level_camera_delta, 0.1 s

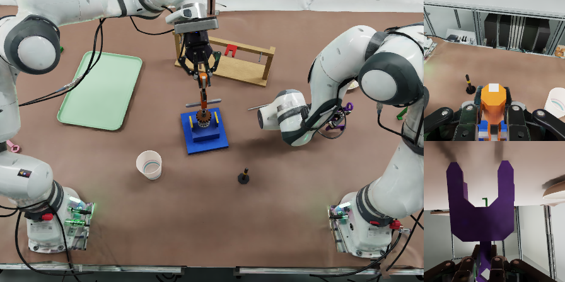R 518 976 610, 96 16 21, -21 -3 98, 14. L -11 768 571, 19 49 -85, -98 0 -21, 22. Camera 1100, 2 90 44, 100 -2 0

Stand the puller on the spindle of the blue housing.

R498508500496500500486 L499500500500500500478
